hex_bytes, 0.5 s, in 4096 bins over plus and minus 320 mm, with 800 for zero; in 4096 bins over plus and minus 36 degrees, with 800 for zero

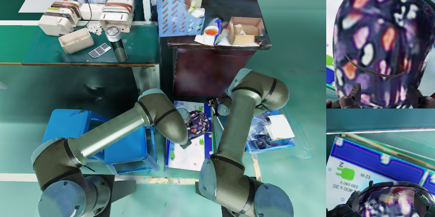R 412 1233 520, -14 99 -4, 26 0 -96, 80. L 205 1217 426, 30 94 16, -49 0 87, 70. Camera 1531, -1 91 41, 100 1 0

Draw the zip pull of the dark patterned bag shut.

8008077D48008008000008028117E17FE80980700E
